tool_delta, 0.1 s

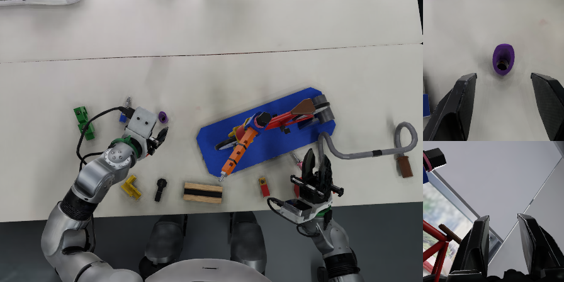R 190 662 68, -13 -67 73, 64 -62 -45, 23. L -140 814 160, 36 71 61, 87 -1 -50, 46. Camera 862, -1 99 15, 100 1 0

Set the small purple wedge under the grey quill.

R500500500500500500501 L495501501499499500499
